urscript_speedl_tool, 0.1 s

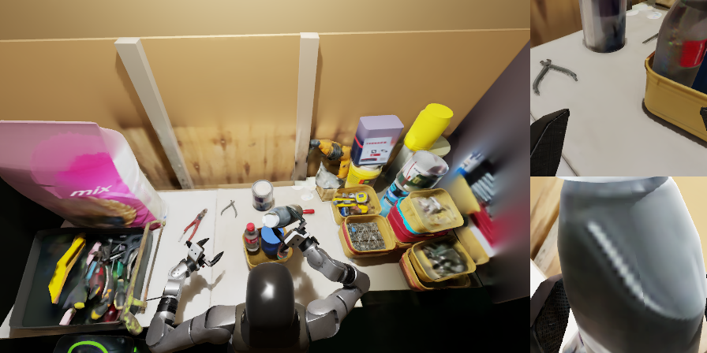R 57 690 375, -65 -15 75, 67 -58 47, 72. L -193 914 363, 62 27 74, 77 -2 -64, 82. Camera 1065, 1 78 62, 100 -1 0

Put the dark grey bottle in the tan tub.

speedl(in_tool([0.026, -0.073, 0.036, 0.48, -0.08, 0.31]), a=5) # right
rq_move(80) # right
speedl(in_tool([0.000, 0.000, 0.000, 0.00, 0.00, 0.00]), a=5) # left
rq_move(0) # left
